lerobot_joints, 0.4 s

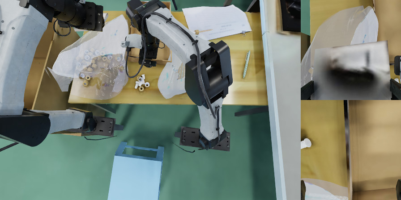R joints 41 125 107 -72 0 -48, 319 27 84, 0 0 -100, 100 -2 0, 98. L joints -7 82 89 -71 -3 -6, 323 221 261, 44 0 -90, 0 -100 0, 78. Camera 4 -13 715, 19 2 -98, 12 -99 0
{"right_j1.pos": 41.2, "right_j2.pos": 125.1, "right_j3.pos": 107.1, "right_j4.pos": -72.3, "right_j5.pos": 0.2, "right_j6.pos": -47.9, "right_grip.pos": 100, "left_j1.pos": -6.8, "left_j2.pos": 82.1, "left_j3.pos": 89.2, "left_j4.pos": -71.2, "left_j5.pos": -3.2, "left_j6.pos": -6.1, "left_grip.pos": 80}

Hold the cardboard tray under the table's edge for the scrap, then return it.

{"right_j1.pos": 41.2, "right_j2.pos": 125.0, "right_j3.pos": 106.4, "right_j4.pos": -71.9, "right_j5.pos": 0.2, "right_j6.pos": -47.9, "right_grip.pos": 96, "left_j1.pos": -6.8, "left_j2.pos": 82.2, "left_j3.pos": 89.3, "left_j4.pos": -71.2, "left_j5.pos": -3.2, "left_j6.pos": -6.1, "left_grip.pos": 37}
